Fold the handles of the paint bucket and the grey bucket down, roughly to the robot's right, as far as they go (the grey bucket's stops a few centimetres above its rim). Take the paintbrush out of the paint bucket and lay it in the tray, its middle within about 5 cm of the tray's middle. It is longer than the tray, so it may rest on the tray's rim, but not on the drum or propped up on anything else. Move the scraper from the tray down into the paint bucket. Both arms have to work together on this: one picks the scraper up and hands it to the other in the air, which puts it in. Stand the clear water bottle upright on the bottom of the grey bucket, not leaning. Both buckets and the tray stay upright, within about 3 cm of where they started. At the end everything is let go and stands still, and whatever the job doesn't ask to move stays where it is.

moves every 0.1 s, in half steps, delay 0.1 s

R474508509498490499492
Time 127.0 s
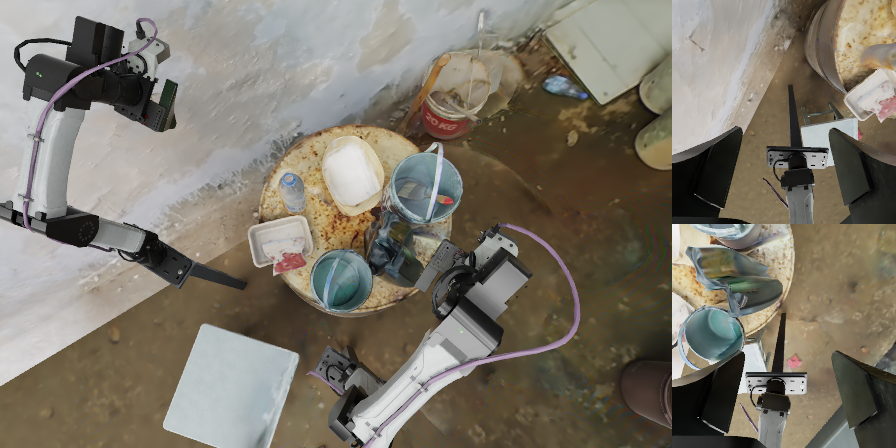C577 R555694263524588541586501448087 L404696355523590538587499451087

R449514518496478499492
R407524532494460498480
R380522538497448493485
R359526540501438491474
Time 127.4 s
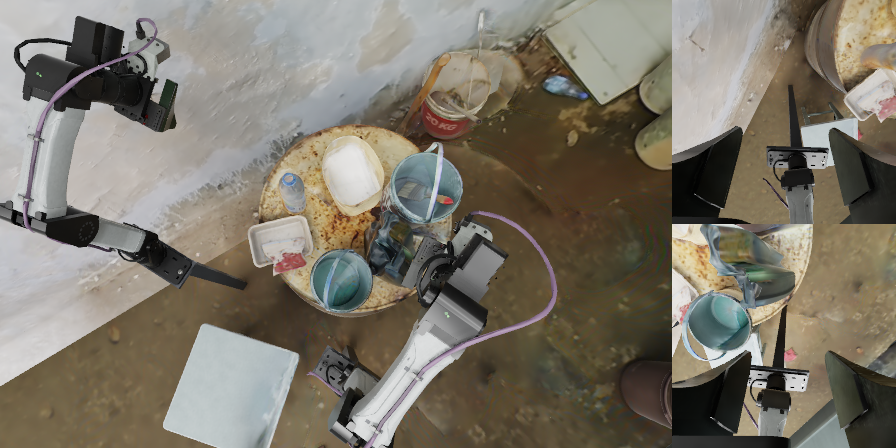C577 R545699267514591540593502463069 L404696355523590538587499451087

R354528541504434491483
R354532544507434490473
R356534548510436490483
R359542545514436488471
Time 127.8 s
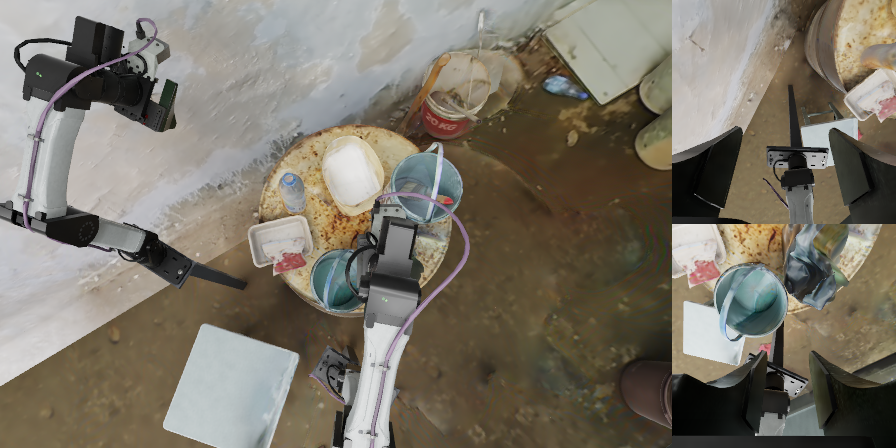C577 R518706273499592540600499504037 L404696355523590538587499451087

R360546543516436487481
R383564531514440480483
R402578524512442476494
R439596514506450470500
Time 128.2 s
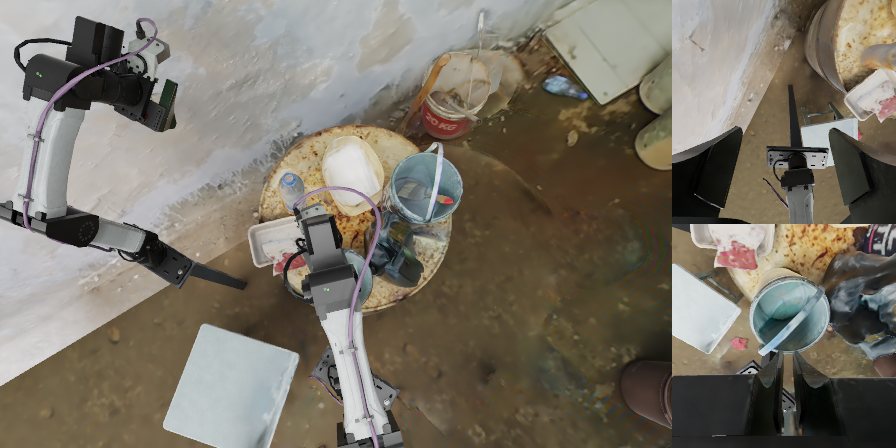C577 R494718276490592537591493542006 L404696355523590538587499451087

R461602510505454469500
R485582514507468473500
R500558517510476482500
R520514517518486503500
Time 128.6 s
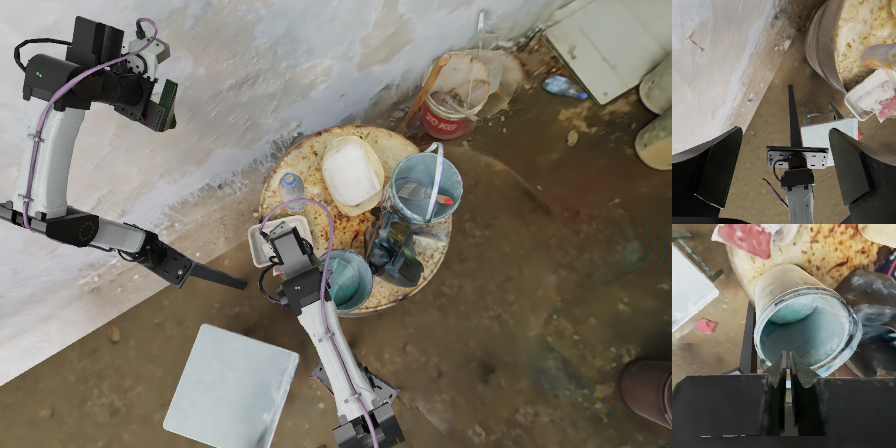C577 R487735273494594532577484562004 L404696355523590538587499451087

R536486508522492518500
R548466497524494532500
R549458493526492540500
R541472487522488542500
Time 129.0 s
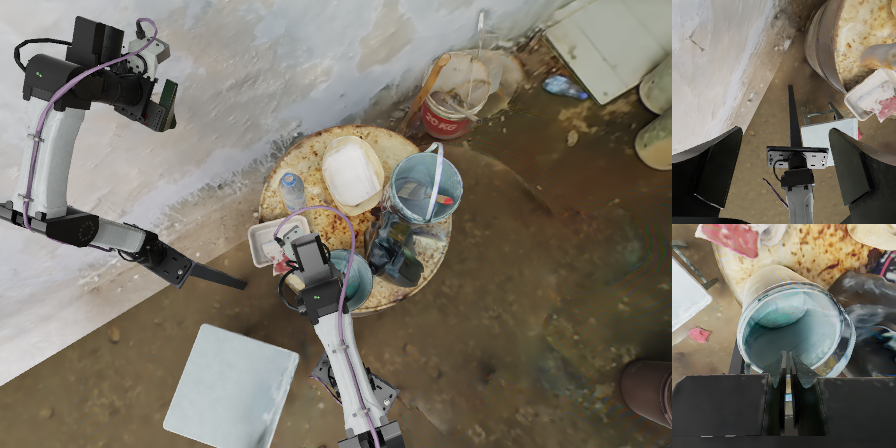C577 R495736273488591540578483561004 L404696355523590538587499451087

R533486484520484541500
R527494482519480543500
R523494484522478542500
R519496487525478542500
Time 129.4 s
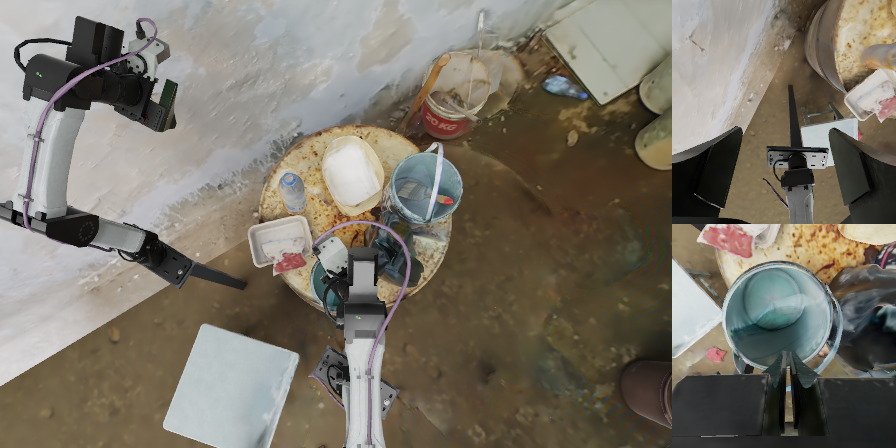C577 R506735270473584547582495557004 L404696355523590538587499451087

R515498486525476542500
R512504486526476543500
R510506485526478543500
R501516481521478544500
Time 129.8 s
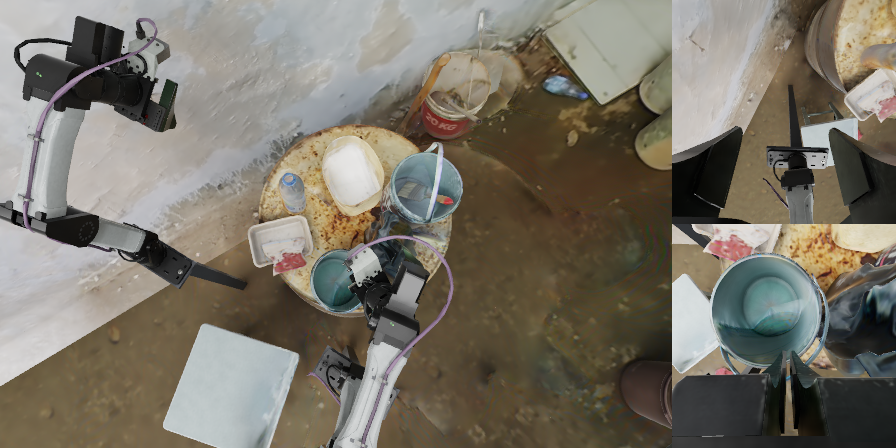C577 R515737268459573555582503558004 L404696355523590538587499451087

R494516481519478543500
R484510484518480537500
R482504487519484533500
R479500488515488530500
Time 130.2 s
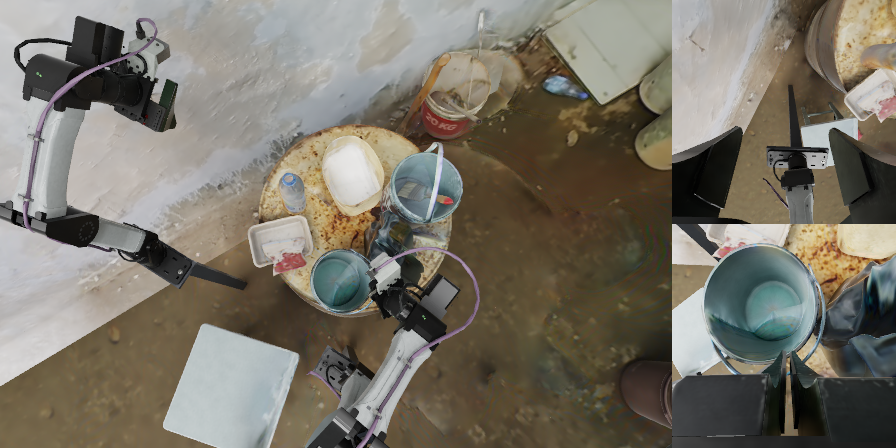C577 R519742266446562557578511562004 L404696355523590538587499451087

R481500489514490529500
R482500487509492529500
R482502487508494527500
R482496487505496521500
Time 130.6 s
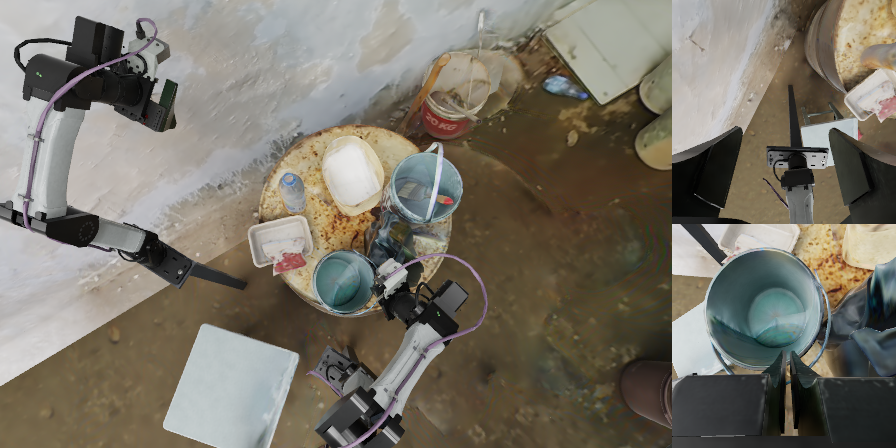C577 R520744266439554558574514566004 L404696355523590538587499451087

R480492491503498517500
R478488489501498516500
R478488489501500516500
R478488489499500516500
